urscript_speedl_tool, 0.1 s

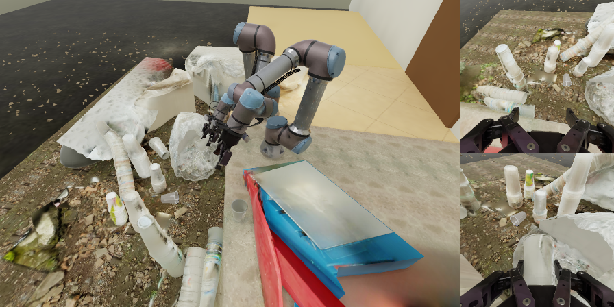R -152 942 1079, -48 82 -31, -55 0 83, 60. L -56 686 664, -44 89 -14, -10 11 99, 88. Camera 1171, 0 69 72, 100 0 0

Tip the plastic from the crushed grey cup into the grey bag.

speedl(in_tool([-0.023, -0.001, 0.041, -0.01, -0.30, -0.01]), a=5) # right
rq_move(197) # right
speedl(in_tool([0.000, 0.000, 0.000, 0.00, 0.00, 0.00]), a=5) # left
rq_move(0) # left
